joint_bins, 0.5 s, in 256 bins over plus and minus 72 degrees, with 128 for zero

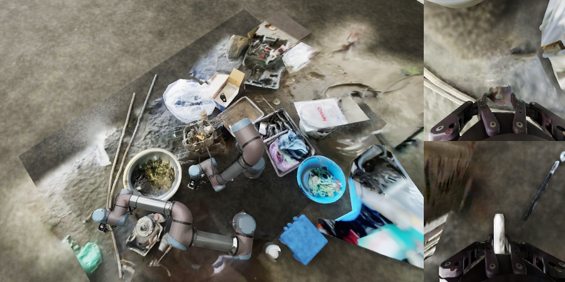R joints -13 -101 -132 -38 90 -9, 403 -36 18, 0 0 -100, -77 64 -1, 34. L joints 127 -22 27 -99 -86 -43, 900 383 49, 8 8 -99, -72 70 0, 61. Camera 227 220 1683, 8 -33 -94, -97 -23 0

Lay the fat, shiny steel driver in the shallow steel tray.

128 128 128 128 128 128 53 127 118 136 130 128 127 159
